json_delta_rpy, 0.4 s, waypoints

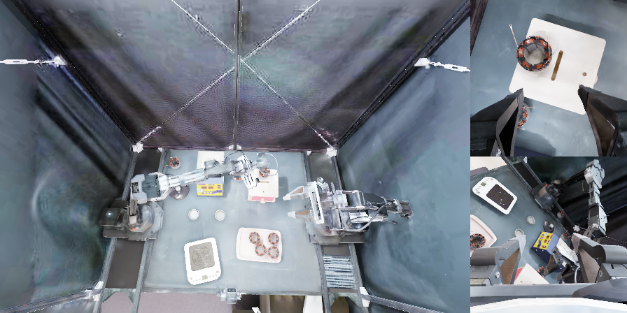R -4 -191 404, 1 89 -45, 64 34 69, 65. L 189 -99 203, 18 -55 -82, -95 -32 1, 64. Camera -178 5 1151, 44 0 -90, 2 -100 1

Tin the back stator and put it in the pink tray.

{"right": {"position": {"x": 0.2, "y": 0.0, "z": 0.0}, "rotation": {"roll": -0.1, "pitch": 0.0, "yaw": 0.0}, "grip": 1.00}, "left": {"position": {"x": 27.3, "y": -18.4, "z": -21.3}, "rotation": {"roll": -2.4, "pitch": -0.9, "yaw": 1.4}, "grip": 1.00}}
